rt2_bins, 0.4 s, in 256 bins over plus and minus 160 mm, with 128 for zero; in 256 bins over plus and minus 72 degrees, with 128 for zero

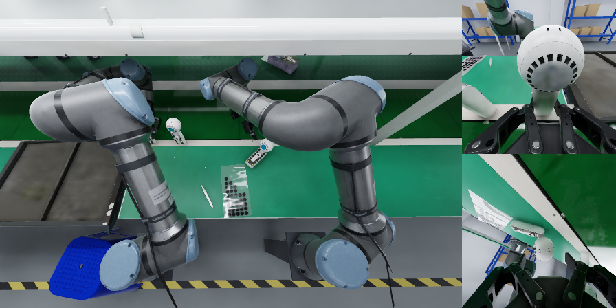R 493 -146 84, -71 -46 -53, 67 -67 -32, 87. L 507 412 56, -83 -1 -56, -1 100 0, 45. Camera 70 3 748, 44 0 -90, 0 -100 0

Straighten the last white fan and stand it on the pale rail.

0 108 115 113 128 128 128 13 128 128 125 128 128 128 242
